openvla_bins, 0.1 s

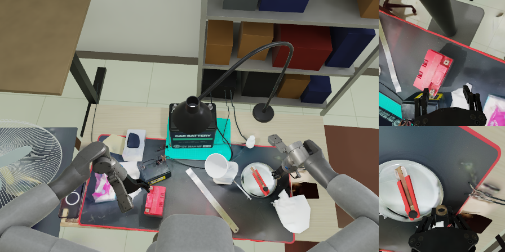R 379 211 1240, 0 44 90, 93 -34 17, 23. L -192 262 1115, 35 62 70, -89 46 4, 70. Camera 1251, 1 -44 -90

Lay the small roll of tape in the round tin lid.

125 127 129 128 127 127 0 128 128 128 128 128 128 250
